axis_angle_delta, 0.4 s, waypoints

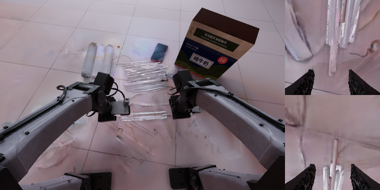R 273 -175 55, 2 0 -100, -100 -6 -2, 49. L 275 125 50, 2 -11 -99, -100 -6 -2, 48. Camera 121 3 590, 42 -4 -91, -5 -100 3

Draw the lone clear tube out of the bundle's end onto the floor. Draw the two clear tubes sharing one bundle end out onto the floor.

right position: -0.7 -0.1 -0.6; rotation: 0.07 0.73 -0.68 2.9; gripper: 4.8
left position: -0.4 -0.2 -0.2; rotation: 0.02 0.63 -0.77 2.2; gripper: 4.8
